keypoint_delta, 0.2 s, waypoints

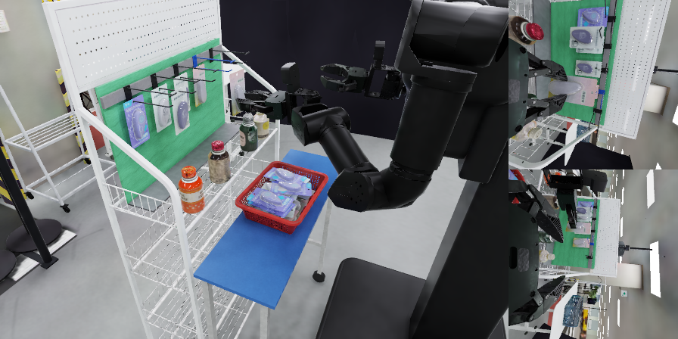R 205 340 1123, -96 -7 28, 29 -9 95, 89. L -41 390 1025, -81 8 58, 56 -13 81, 33. Camera 618, 0 54 84, 100 0 0

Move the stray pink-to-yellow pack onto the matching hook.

L503500518492502490508498513
